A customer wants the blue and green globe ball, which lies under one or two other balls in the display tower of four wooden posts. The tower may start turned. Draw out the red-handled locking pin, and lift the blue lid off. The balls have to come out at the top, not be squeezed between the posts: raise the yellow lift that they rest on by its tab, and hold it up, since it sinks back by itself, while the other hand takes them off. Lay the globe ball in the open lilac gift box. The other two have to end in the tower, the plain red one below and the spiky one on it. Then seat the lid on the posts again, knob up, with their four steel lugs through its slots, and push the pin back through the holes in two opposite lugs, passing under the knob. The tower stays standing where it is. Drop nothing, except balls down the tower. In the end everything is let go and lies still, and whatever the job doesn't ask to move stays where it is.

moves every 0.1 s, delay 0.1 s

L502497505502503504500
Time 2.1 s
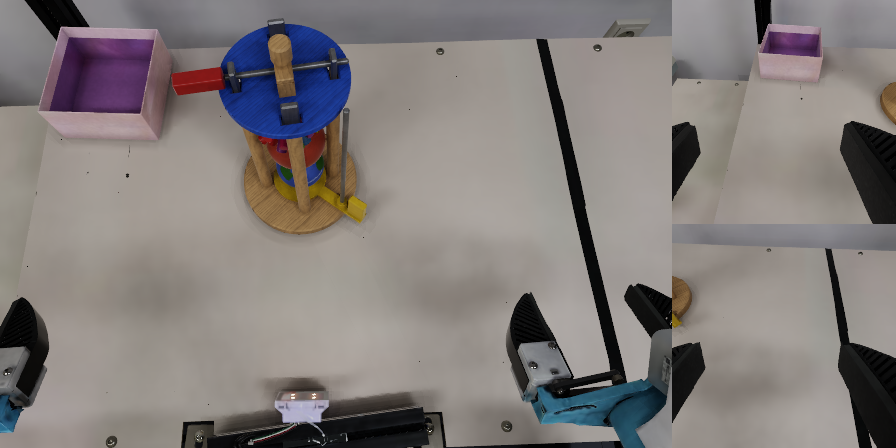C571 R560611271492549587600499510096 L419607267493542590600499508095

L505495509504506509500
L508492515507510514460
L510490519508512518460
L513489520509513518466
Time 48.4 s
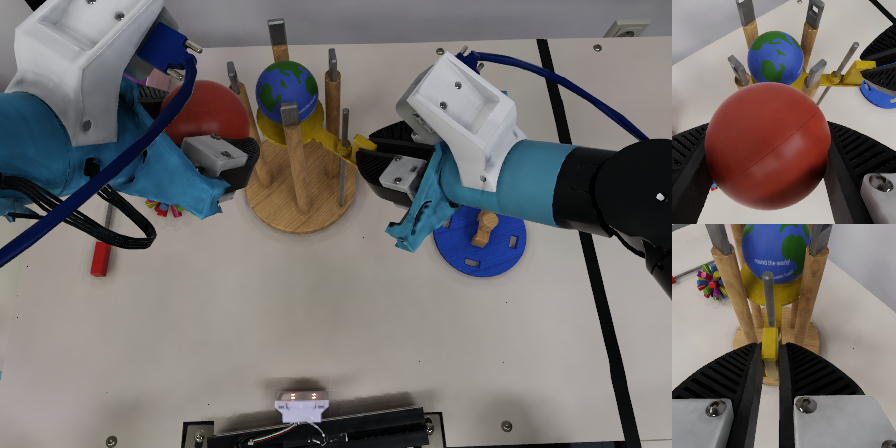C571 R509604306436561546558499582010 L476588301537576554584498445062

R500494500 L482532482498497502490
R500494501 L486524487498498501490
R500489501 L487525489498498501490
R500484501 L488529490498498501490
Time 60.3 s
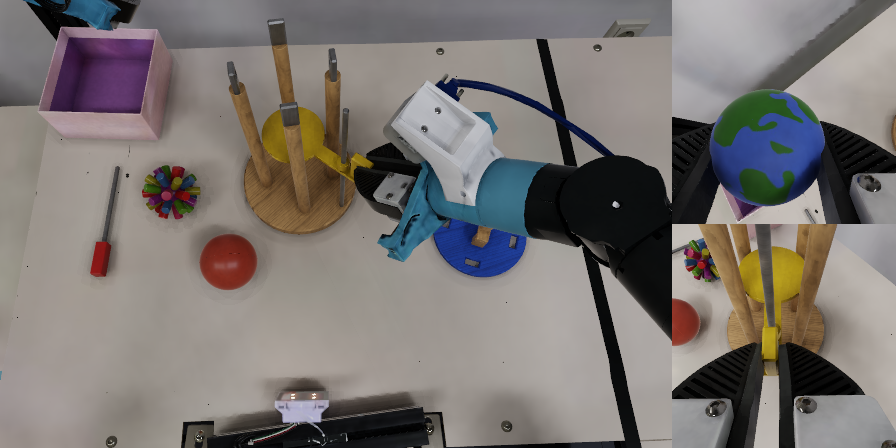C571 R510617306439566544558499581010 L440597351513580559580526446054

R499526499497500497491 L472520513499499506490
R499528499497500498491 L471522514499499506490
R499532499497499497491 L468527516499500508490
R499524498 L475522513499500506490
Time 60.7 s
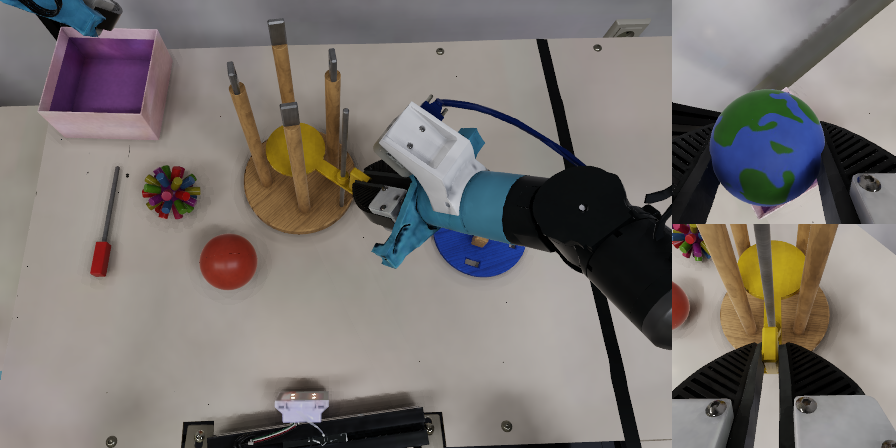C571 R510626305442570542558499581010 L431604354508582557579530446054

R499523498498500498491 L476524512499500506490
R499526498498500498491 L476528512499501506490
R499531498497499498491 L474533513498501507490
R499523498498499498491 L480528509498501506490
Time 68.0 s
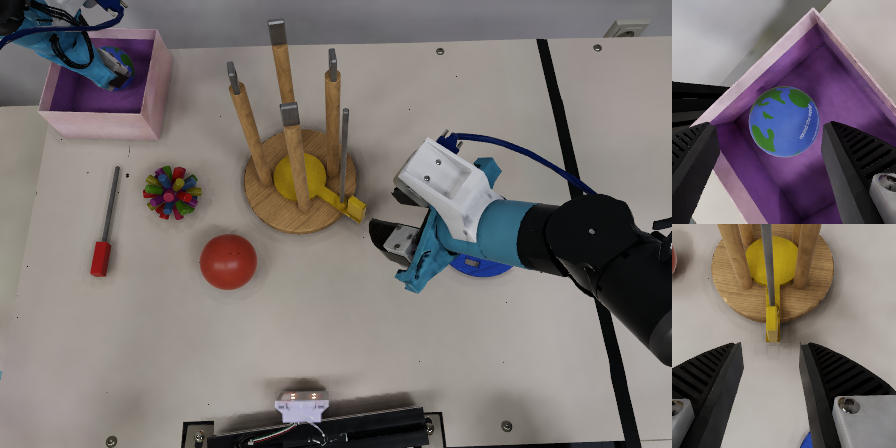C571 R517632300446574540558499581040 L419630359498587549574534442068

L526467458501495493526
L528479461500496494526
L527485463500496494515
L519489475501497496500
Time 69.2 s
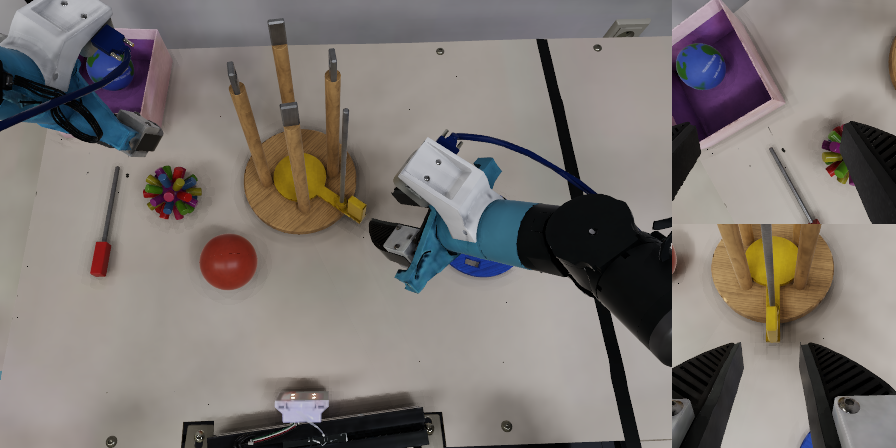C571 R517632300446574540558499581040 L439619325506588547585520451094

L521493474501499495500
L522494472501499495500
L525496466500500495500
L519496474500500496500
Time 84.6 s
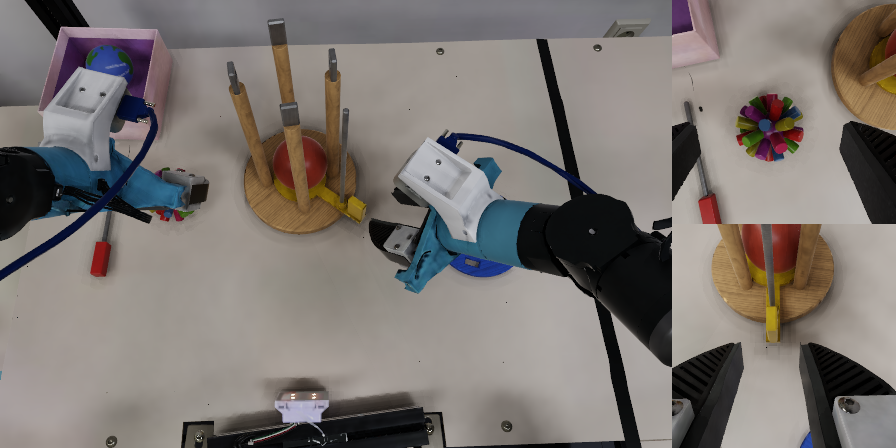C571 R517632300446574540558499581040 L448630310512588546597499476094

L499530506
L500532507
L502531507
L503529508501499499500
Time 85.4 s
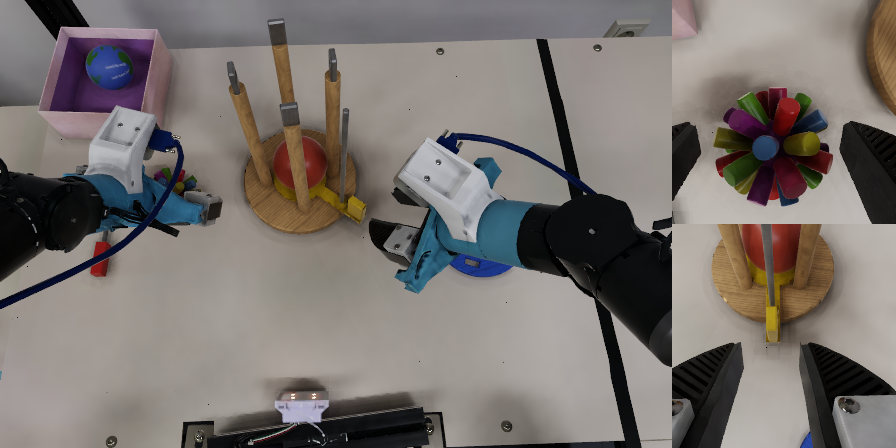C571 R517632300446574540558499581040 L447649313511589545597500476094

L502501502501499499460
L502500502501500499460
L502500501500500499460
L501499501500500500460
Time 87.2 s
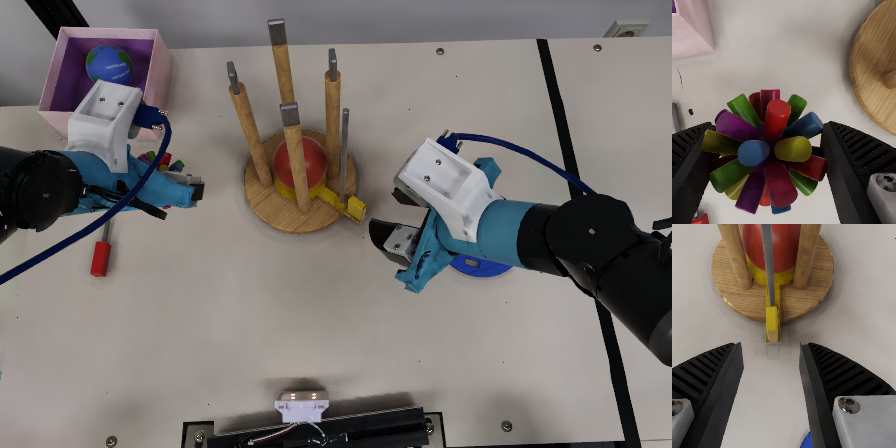C571 R517632300446574540558499581040 L448638313511589544597499477067

L500492502
L500492502
L500493502
L500495501
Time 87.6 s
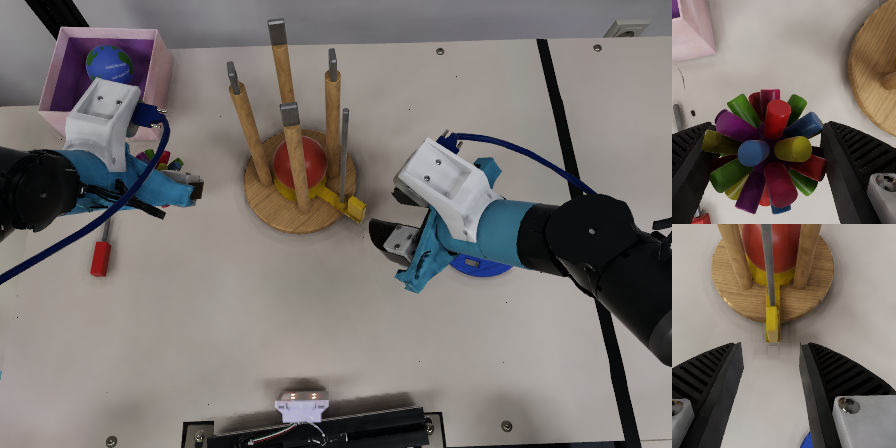C571 R517632300446574540558499581040 L448636313511589545597499477066

L500498500
hold
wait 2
L501483500502501499490
L502467500504501498490
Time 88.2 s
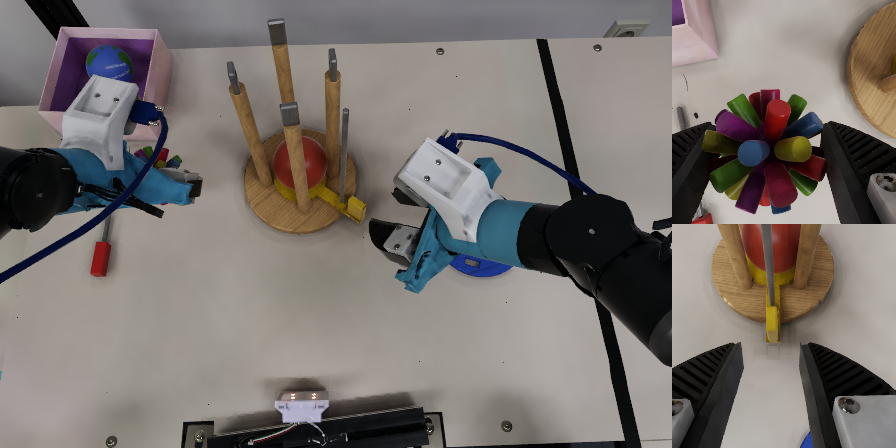C571 R517632300446574540558499581040 L447635313511588545597500477066

L505447501507502498490
L508435501508503498490
L514431501508505497490
L518432501508506497490
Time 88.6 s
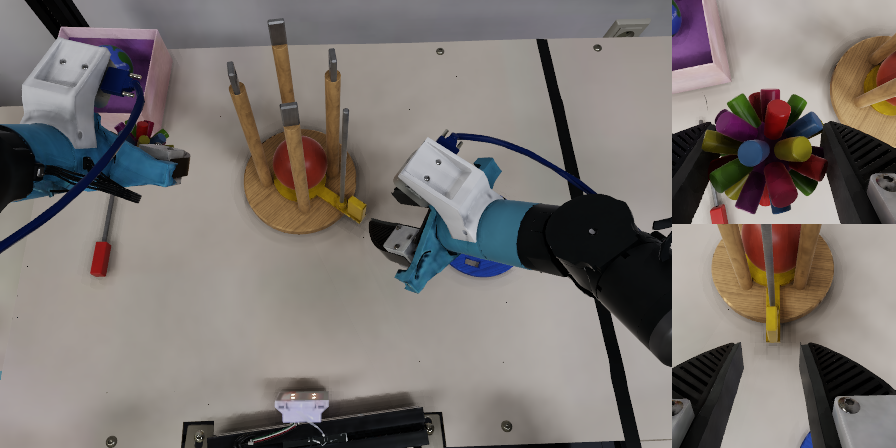C571 R517632300446574540558499581040 L449615315514583553597500475066

L525436502507508497490
L532438502507510497490
L541443503507512497490
L548449505507513496490
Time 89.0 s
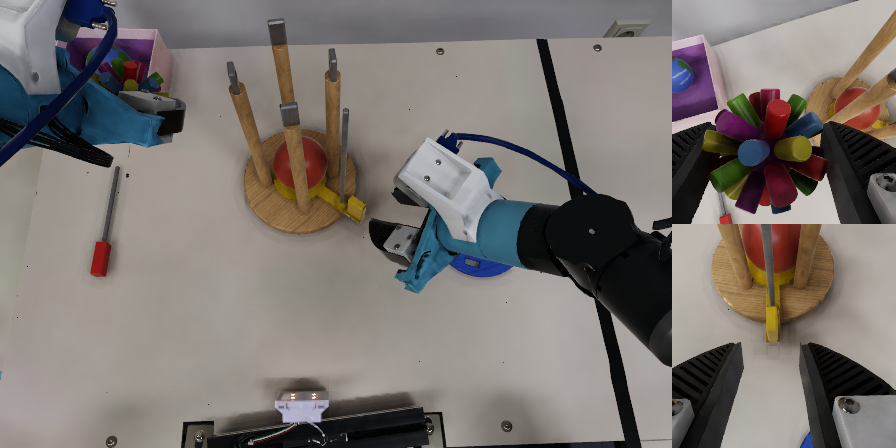C571 R517632300446574540558499581040 L456594316520578559595500468066

L549465506505512496490
L547479507503511497490
L545486507503510497490
L533493505501508498490
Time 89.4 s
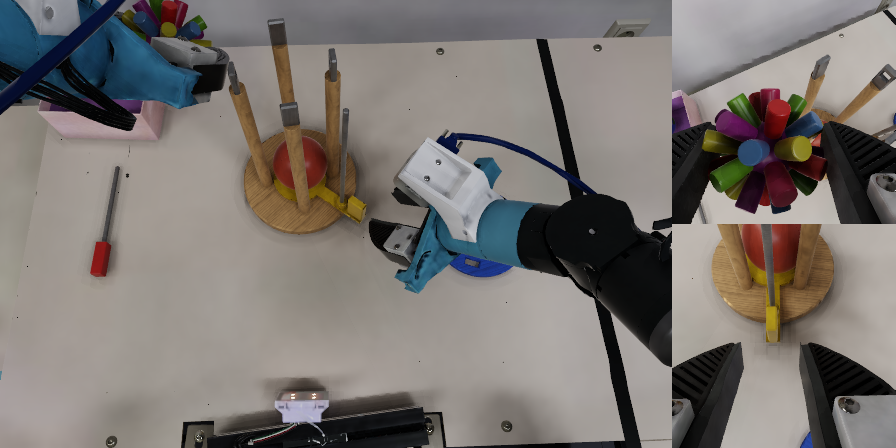C571 R517632300446574540558499581040 L472580319531572562590500456066

L535498506502508498490
L540501507503509498490
L545503508504509497490
L534502507503507497490
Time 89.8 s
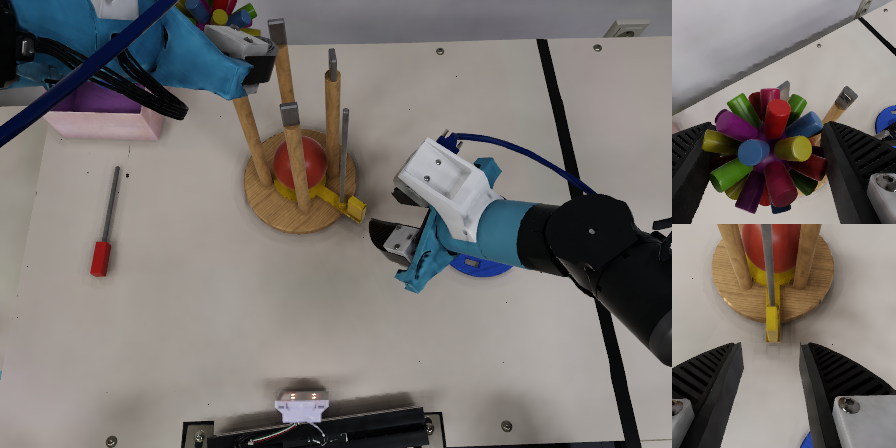C571 R517632300446574540558499581040 L481580321536570561586500449066

L527507507503505497490
L523511507503504497490
L522514506503504497490
L516519504501503498490
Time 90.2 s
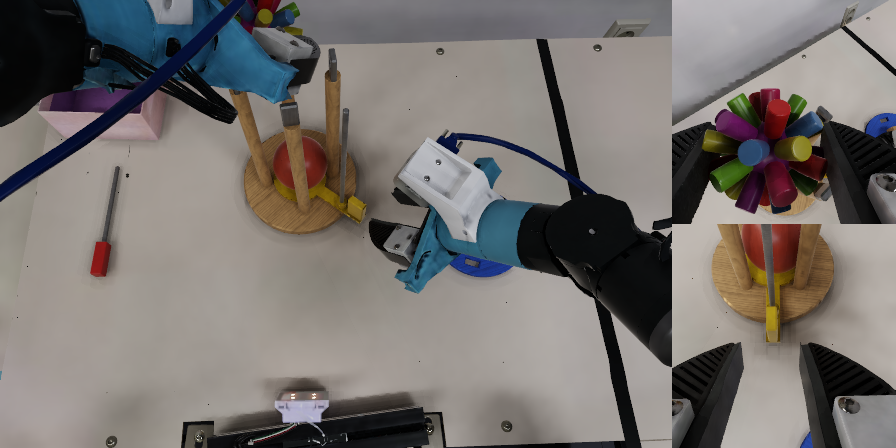C571 R517632300446574540558499581040 L490581323541567562583500445066

L511520503
L507518502
L506515502
L506513502
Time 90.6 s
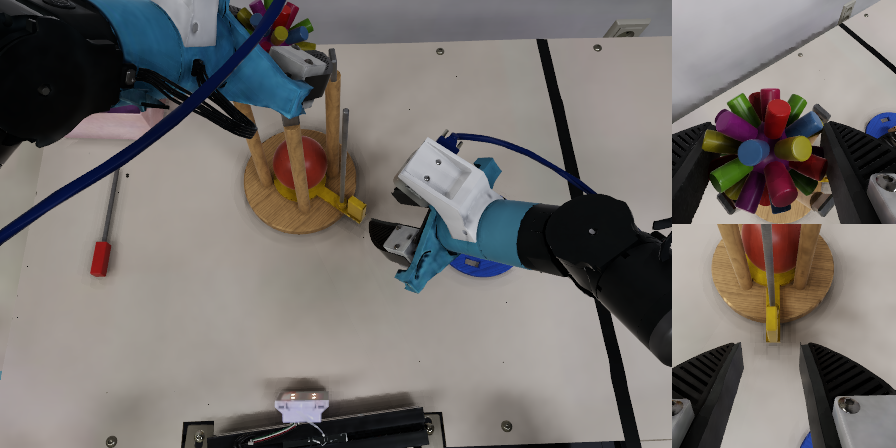C571 R517632300446574540558499581040 L491587323541567561583500444066

L506509501
L505508501
L505509501
L505509501
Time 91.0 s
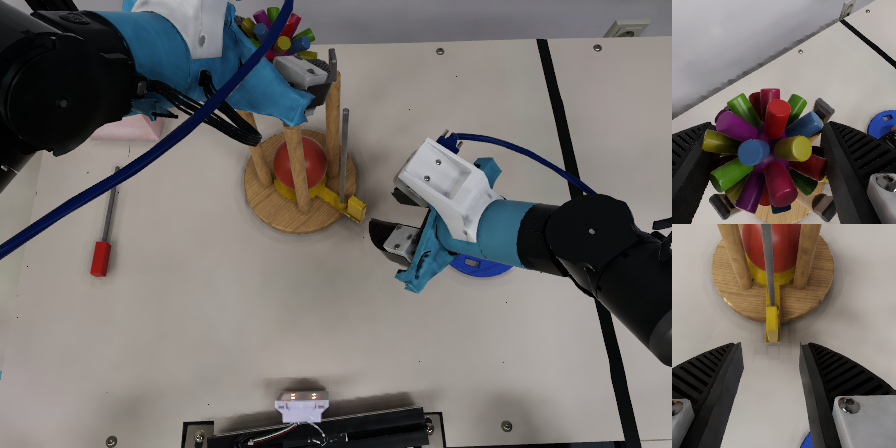C571 R517632300446574540558499581040 L491589323541567561583500444066

L505506501
L505503500
L505502500501501498522
L504502500501501499522
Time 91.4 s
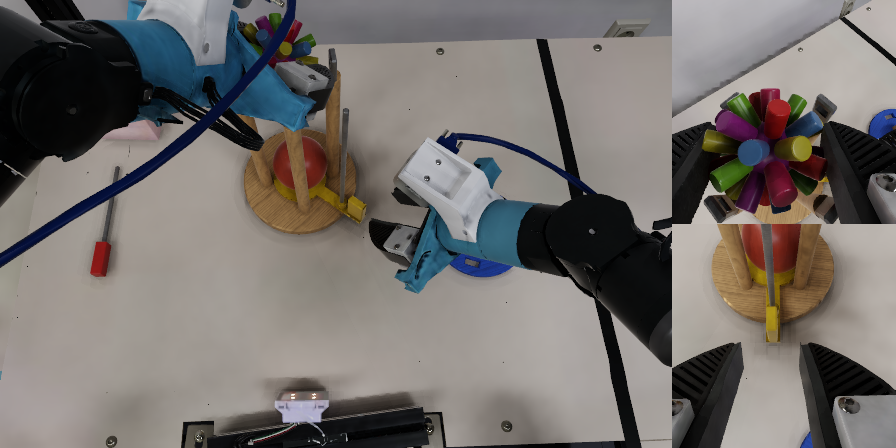C571 R517632300446574540558499581040 L491591323541567561583500444069

L504501500500501499518
L504502499
L504502499
L503502500
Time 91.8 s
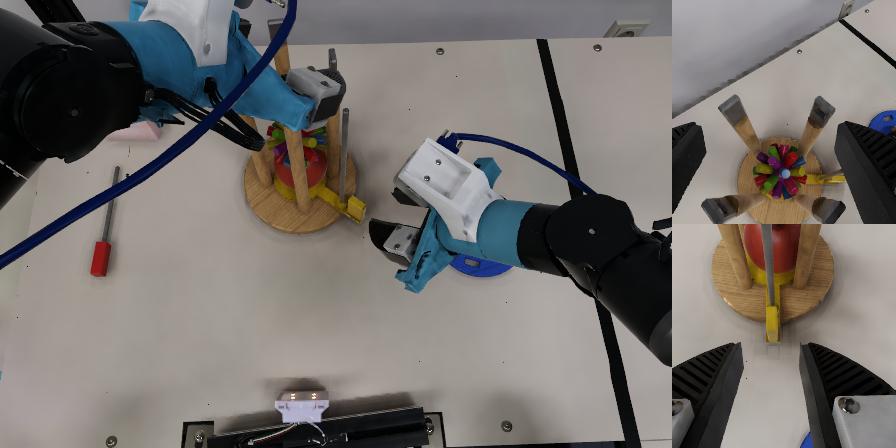C571 R517632300446574540558499581040 L492590323542567561582500443087

L501502500
L500502500
L500502501
L500502501
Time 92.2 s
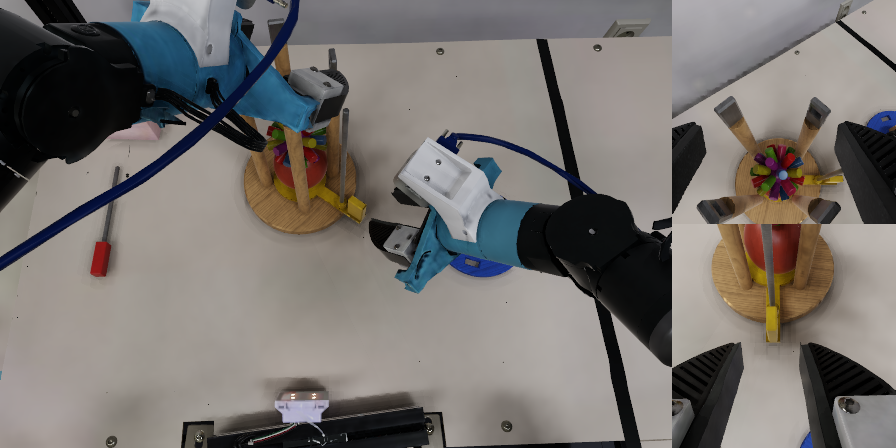C571 R517632300446574540558499581040 L492590323543566561582500443087

L500502501
L500502501
hold
hold
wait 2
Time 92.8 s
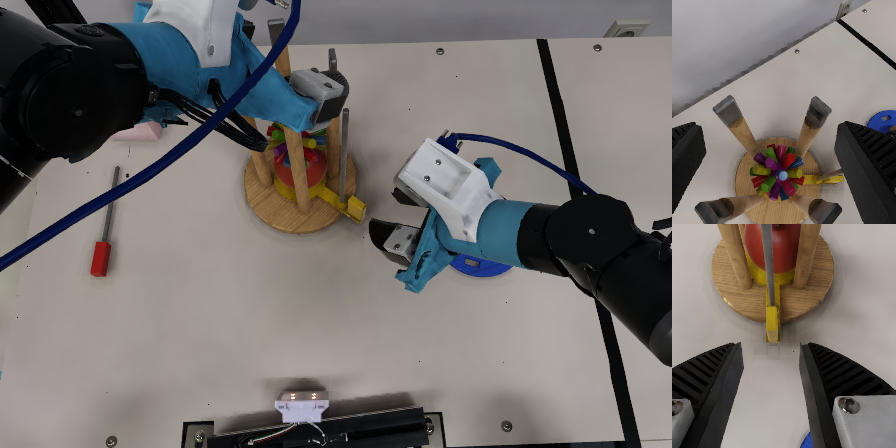C571 R517632300446574540558499581040 L492591323543567561582500443087

hold
L492491490
L485482480
L486484482
R502498500500501499500 L479490478499499501500
R503496499501502499500 L472497474498498501500
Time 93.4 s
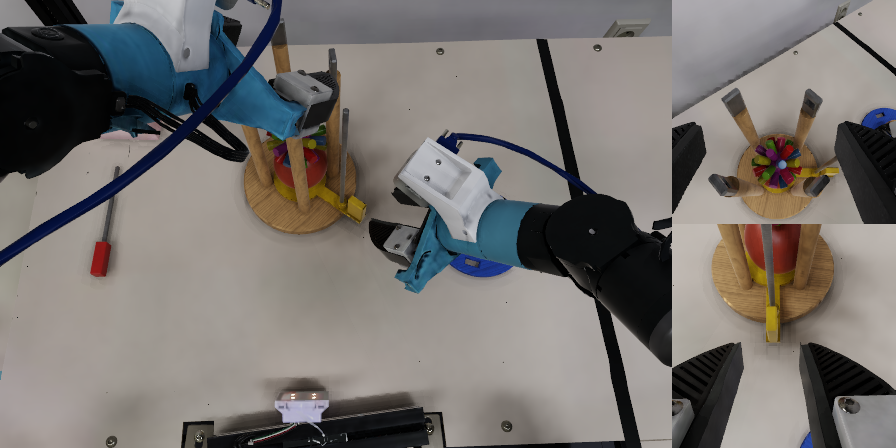C571 R517632300446574540558499581040 L489586318543566562582500443087

R503494499501503498500 L470502471496497502500
R507491499503504497500 L466508474496496502461
R511489499505507496500 L465515476496495502461
R514487499506508495500 L462521478496494503474
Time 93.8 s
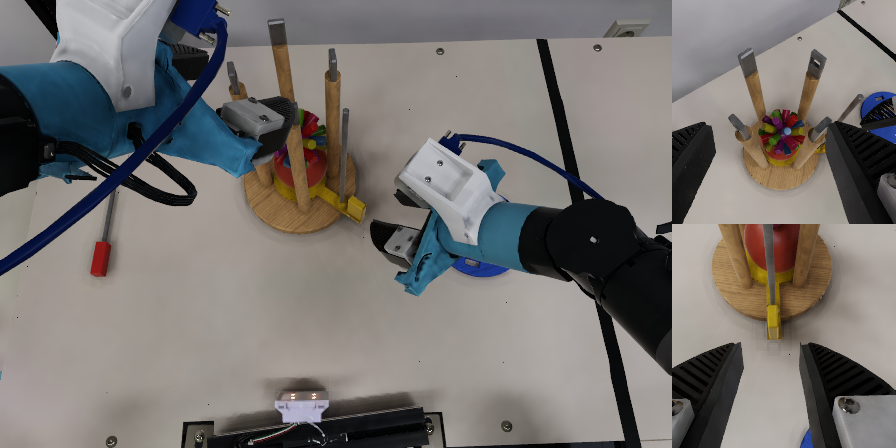C571 R518630299448575542561498579040 L481587311541568561583499445065

R512491500505507496500 L472516484497495502493
R514492499505508496528 L472515488498494501500
R517492499506509497528 L468517488498493501500
R519490498507511497516 L463521487497491502500
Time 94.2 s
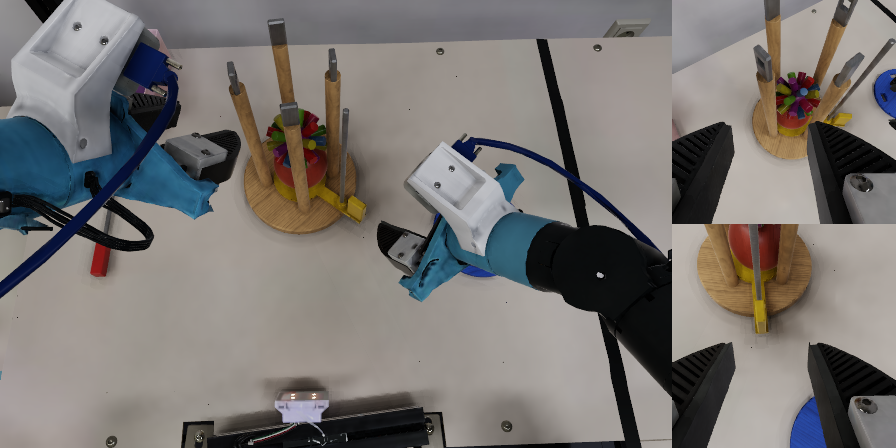C571 R522627298456575550567491573065 L470594304535572560587499450049

R515492500506508497500 L471516490498493501500
R516492500507509499500 L472517491498493501500
R518492500508510500500 L469520491498492501500
R520491499509511501500 L464524489498491502500
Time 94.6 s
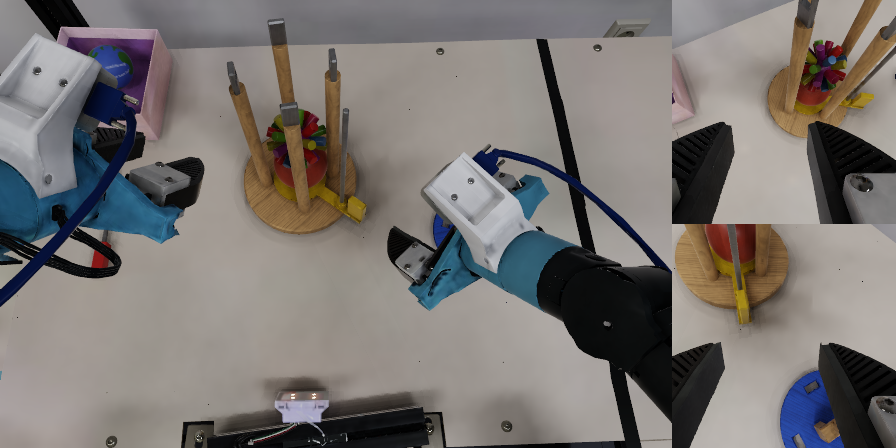C571 R528625297463572558574486565067 L461600301530574560591498458049

R515492500507509501500 L472519491498492502500
R516491500508509502500 L473519492498492501500
R518491500509510504500 L470521492498491501500
R521491499510511505500 L465526491498489502500
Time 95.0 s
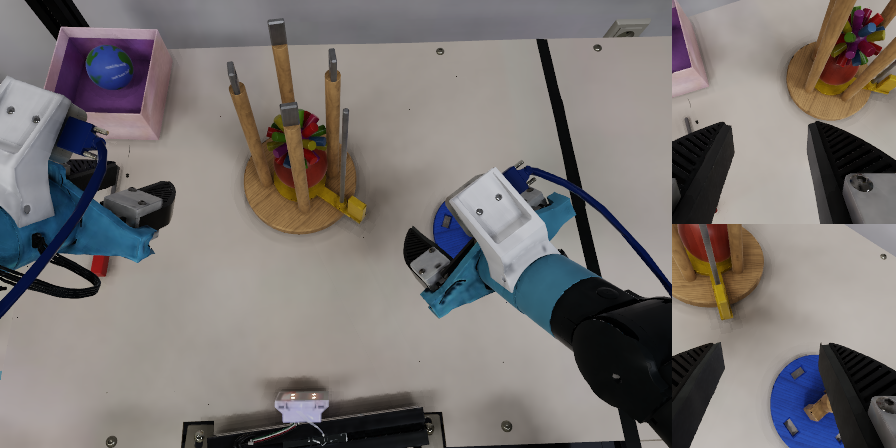C571 R533624296468569565580483557067 L453607298525576560594497465049

R516492500508508504500 L472520493498492502500
R517492501508509505500 L473521493498491501500
R520493502508510506500 L470523493498491501500
R523493501509512507500 L467528491498489502500
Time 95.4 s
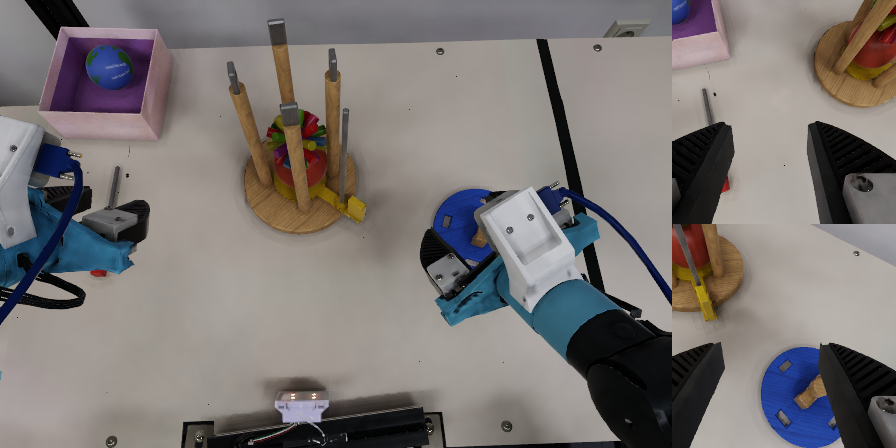C571 R539623295472562574587485546067 L443615295517579559597497476049

R518493501507509505500 L475522493498492501500
R518496502506509505500 L476523493498492501500
R520499503506510505500 L474526494498491501500
R522501502506512506500 L473530493498490501500
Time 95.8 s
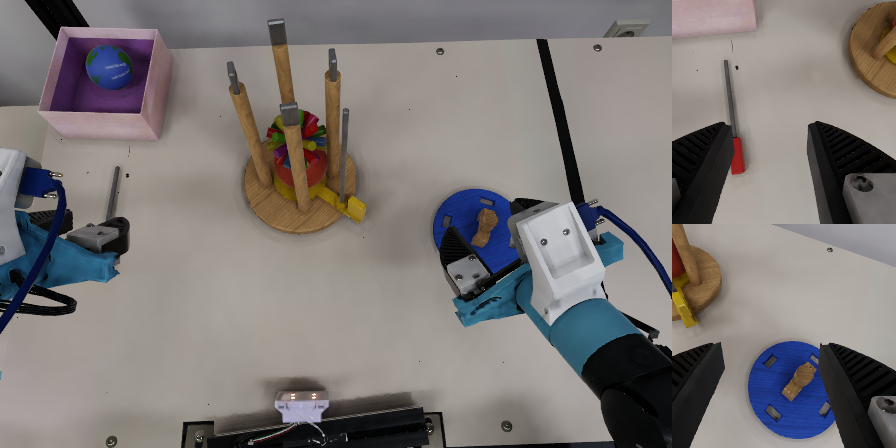C571 R545624295477557579593488536067 L435624292510581558599497487049

R518499502506510505500 L478525494498492501500
R514501504504509505500 L482524496498494501500
R512503506502508505500 L486523497498495501500
R510505506501507505500 L488523497498496501500
